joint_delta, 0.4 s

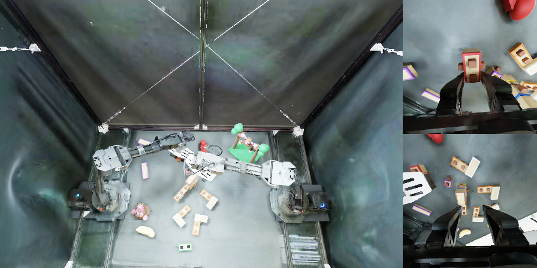R joints -12 25 -27 0 93 119, 89 5 184, 0 -2 -100, -64 -77 1, 45. L joints 32 20 6 0 65 -33, 218 114 56, -1 1 -100, -44 -90 0, 31. Camera -223 8 1241, 45 -1 -89, 1 -100 2

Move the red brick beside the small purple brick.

R500500500500500500501 L493506534504451432469
